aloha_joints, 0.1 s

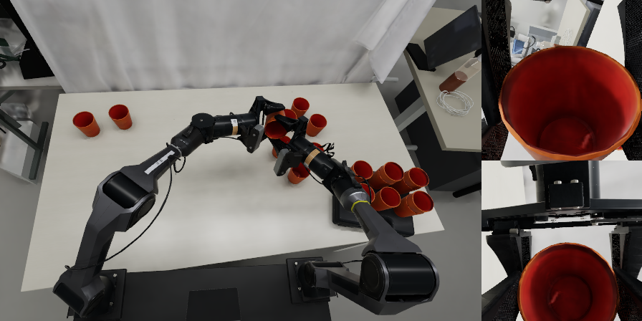R joints -7 81 -40 -67 -40 -26, 383 -194 263, 80 55 -23, 33 -8 94, 67. L joints -38 133 -111 82 -38 1, 420 -198 255, 25 -96 -16, -30 8 -95, 82. Camera -1 2 865, 43 -13 -90, -7 -99 11
[-0.657, 2.327, -1.933, 1.434, -0.666, 0.023, 0.83, -0.127, 1.415, -0.694, -1.167, -0.706, -0.447, 0.68]

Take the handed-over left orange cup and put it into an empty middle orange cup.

[-0.634, 2.285, -1.854, 1.403, -0.690, 0.071, 0.84, -0.154, 1.388, -0.677, -1.145, -0.688, -0.438, 0.26]
